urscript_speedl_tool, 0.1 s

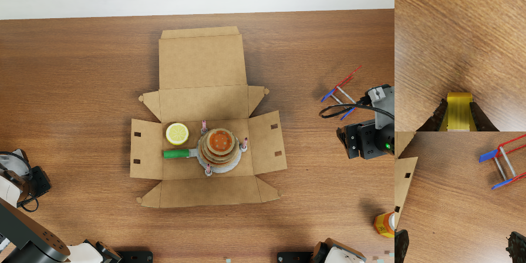R 324 662 261, -16 83 54, 96 2 26, 82. L -452 849 185, -16 95 28, 85 -1 53, 19. Camera 867, -3 93 36, 100 3 0

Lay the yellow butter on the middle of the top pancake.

speedl(in_tool([0.000, 0.000, 0.000, 0.00, 0.00, 0.00]), a=5) # right
rq_move(33) # right
speedl(in_tool([0.043, 0.000, -0.132, 0.00, 0.00, 0.00]), a=5) # left
rq_move(214) # left
